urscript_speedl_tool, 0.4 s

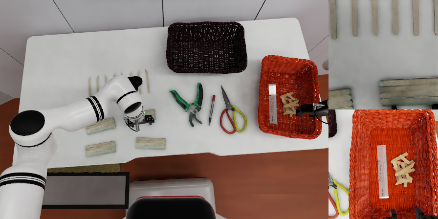R 433 693 189, 1 100 9, 99 0 -10, 35. L -104 839 193, 0 100 3, 99 0 13, 61. Camera 853, -2 96 28, 100 2 0

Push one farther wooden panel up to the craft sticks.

speedl(in_tool([0.000, 0.000, 0.000, 0.00, 0.00, 0.00]), a=5) # right
rq_move(115) # right
speedl(in_tool([0.097, 0.018, 0.003, 0.00, 0.04, 0.00]), a=5) # left
rq_move(0) # left
